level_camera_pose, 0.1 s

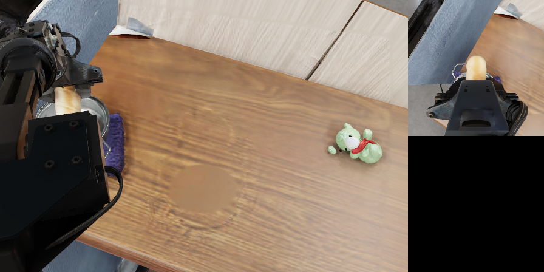R -174 495 412, -6 91 41, 99 0 14, 31. Camera 589, 0 82 57, 100 0 0
R457624353494591541599500514031

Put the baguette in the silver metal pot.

R456629354494592540599500515000
